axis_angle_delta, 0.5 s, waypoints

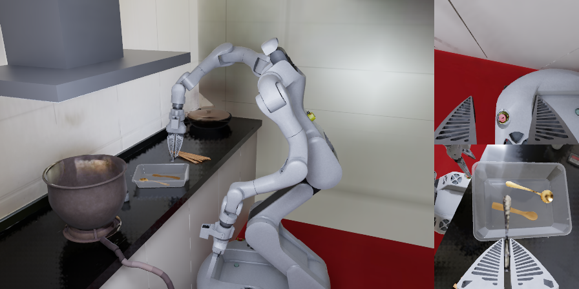R 497 -153 96, 6 18 -98, 98 16 9, 9. L 230 233 -285, 26 1 -97, 0 -100 -1, 119. Base. Camera -44 1648 832, 16 -93 -34, -99 -17 0

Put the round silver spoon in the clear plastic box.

right position: 3.3 9.7 2.0; rotation: 0.21 -0.31 0.93 28.1; gripper: 0.0
left position: 0.0 0.0 0.0; rotation: -0.19 -0.98 0.08 0.1
base: 0.0 0.0 0.0
